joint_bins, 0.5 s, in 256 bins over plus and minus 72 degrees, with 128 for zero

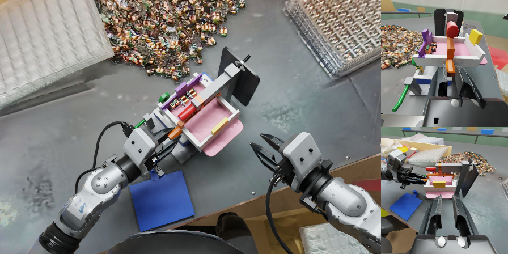R joints 10 -103 22 -41 71 -19 -1, 240 -120 179, 66 63 -40, 69 -72 0, 19. L joints -4 43 -20 -29 -33 20 -11, 272 40 104, 65 -71 -25, -73 -69 5, 16. Camera 107 3 718, 28 0 -96, 2 -100 0

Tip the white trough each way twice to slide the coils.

128 128 128 128 128 128 128 61 125 136 120 131 169 114 137 0
